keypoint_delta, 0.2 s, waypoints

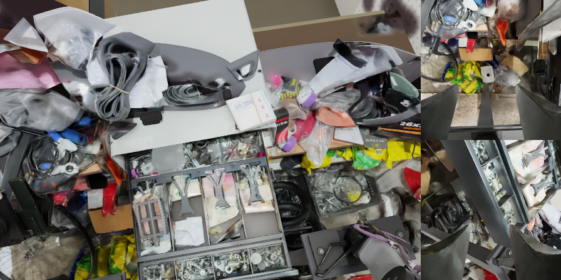R 51 652 -77, -46 51 73, 27 -71 65, 47. L -346 571 107, -10 67 73, 98 -5 17, 68. Camera 1916, -3 93 37, 100 4 0

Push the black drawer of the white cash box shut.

R498535504515463536490523477 L500500500505500501496501500
